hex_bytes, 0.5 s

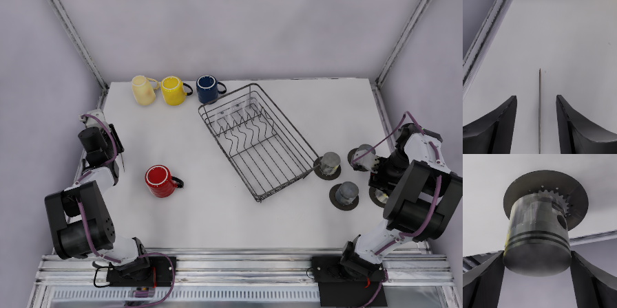R 473 882 387, -2 100 -3, 34 4 94, 59. L -435 838 551, -30 41 86, 94 1 33, 34. Camera 954, -3 86 51, 100 3 0

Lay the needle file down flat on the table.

8017FD8078028027FBCAC8008008008008008009AF
